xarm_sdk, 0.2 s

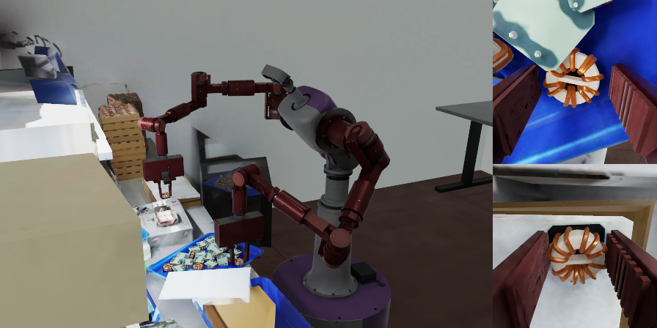R 725 -169 75, -1 1 -100, 100 5 -1, 32. L 575 351 24, 0 -1 -100, -99 -10 0, 43. Base. Head 0 55. Camera 1024 1660 873, -32 -88 -34, -94 34 0
right.set_servo_cartesian([724.8, -169.1, 74.9, -179.4, -0.6, 93.0])
right.set_gripper_position(300)
left.set_servo_cartesian([574.9, 351.3, 24.3, -179.8, -0.4, -84.2])
left.set_gripper_position(399)
base.move(0.0, 0.0, 0.0)
head.move(-0.1, 54.9)

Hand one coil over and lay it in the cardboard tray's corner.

right.set_servo_cartesian([724.9, -169.3, 74.9, -179.4, -0.5, 93.0])
right.set_gripper_position(238)
left.set_servo_cartesian([574.9, 351.3, 24.3, -179.8, -0.5, -84.2])
left.set_gripper_position(369)
head.move(0.0, 54.8)
